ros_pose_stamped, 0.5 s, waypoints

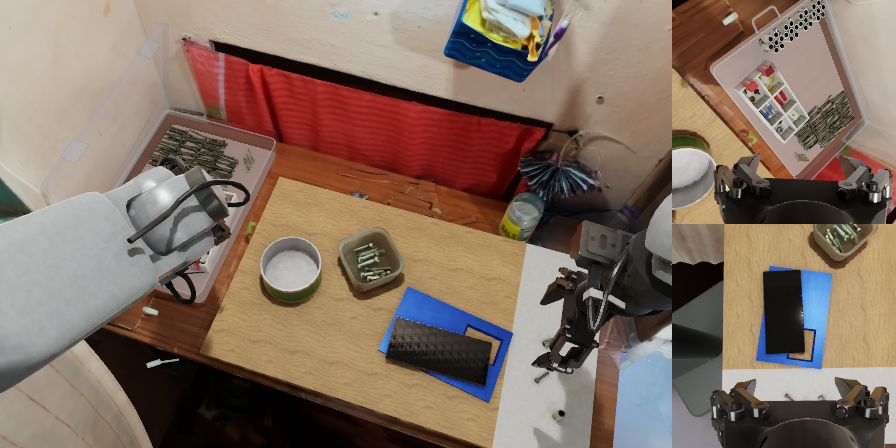R 289 -302 184, 10 14 -99, 84 -55 0, 89. L 608 100 208, 59 -2 -80, 76 35 55, 89. Camera 123 27 896, 49 -14 -86, -27 -96 0
right_pose: {position: {x: 0.2891, y: -0.3018, z: 0.1842}, orientation: {x: -0.876, y: -0.475, z: -0.077, w: 0.040}}
right_gripper: {position: 0.0894}
left_pose: {position: {x: 0.6075, y: 0.1004, z: 0.2081}, orientation: {x: 0.543, y: 0.780, z: 0.172, w: 0.261}}
left_gripper: {position: 0.0893}

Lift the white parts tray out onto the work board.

right_pose: {position: {x: 0.2889, y: -0.3018, z: 0.1842}, orientation: {x: -0.876, y: -0.475, z: -0.076, w: 0.041}}
left_pose: {position: {x: 0.6623, y: 0.1253, z: 0.0971}, orientation: {x: 0.328, y: 0.929, z: 0.009, w: 0.172}}
